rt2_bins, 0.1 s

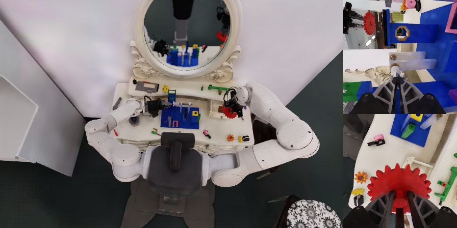R 387 -307 232, 19 9 -98, 94 28 21, 22. L 471 43 112, 22 -96 -16, -3 15 -99, 0. Camera -199 12 1242, 47 2 -88, 6 -100 1

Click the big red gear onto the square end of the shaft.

0 128 128 128 128 128 128 255 128 127 128 128 128 128 255
